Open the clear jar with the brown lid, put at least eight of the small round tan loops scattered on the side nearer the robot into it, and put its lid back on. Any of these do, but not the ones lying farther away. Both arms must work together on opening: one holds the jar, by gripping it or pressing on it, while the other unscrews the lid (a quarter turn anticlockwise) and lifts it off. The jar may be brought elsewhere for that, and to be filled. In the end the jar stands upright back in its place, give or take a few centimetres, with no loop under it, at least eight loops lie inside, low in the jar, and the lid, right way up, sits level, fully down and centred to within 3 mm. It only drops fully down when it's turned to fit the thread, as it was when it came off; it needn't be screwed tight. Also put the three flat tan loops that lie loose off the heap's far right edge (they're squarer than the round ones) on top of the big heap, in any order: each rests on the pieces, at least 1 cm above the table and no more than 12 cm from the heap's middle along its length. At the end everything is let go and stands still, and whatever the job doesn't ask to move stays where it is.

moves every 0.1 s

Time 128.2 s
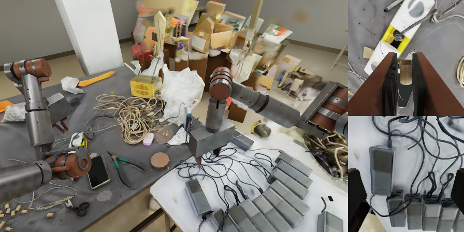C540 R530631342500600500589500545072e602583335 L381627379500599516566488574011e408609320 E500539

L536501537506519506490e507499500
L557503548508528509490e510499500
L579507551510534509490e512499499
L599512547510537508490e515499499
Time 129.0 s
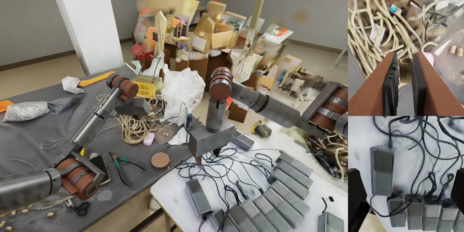C540 R530631342500600500589500545072e602583335 L459639409511591540598497481011e419607319 E500539

L583529485504525503490e514498497
L560524484502519502490e511498497
L534515489501510501490e507499498
L511506495500503501490e502499500
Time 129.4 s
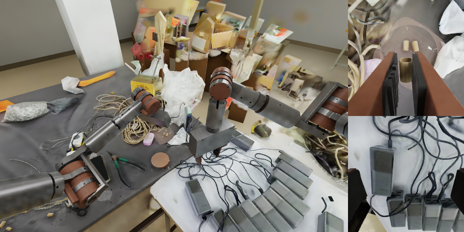C540 R530631342500600500589500545072e602583335 L481648405518590539591500459011e423607318 E500539

hold
hold
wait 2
L502505502
L503511504
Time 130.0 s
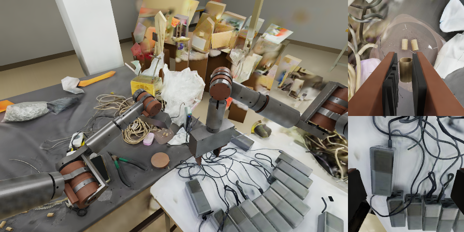C540 R530631342500600500589500545072e602583335 L482650405518591539591500458011e423607318 E500539

L503513504
L503512505e491494508
L502507503e488493510
L499507504
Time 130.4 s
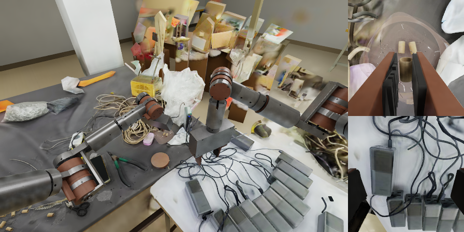C540 R530631342500600500589500545072e602583335 L483655406518591539591500458011e421605321 E500539

L502510505
L502512505
L502512505e496493506
L502513504e495492507
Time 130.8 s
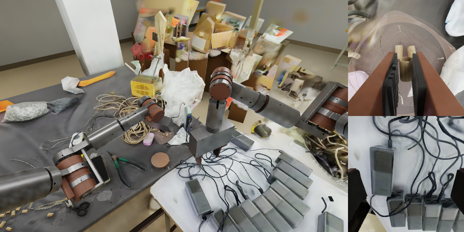C540 R530631342500600500589500545072e602583335 L485660408518591538591500458011e422603322 E500539

L501512505
L502512505
L502510504
L501504502500500500514
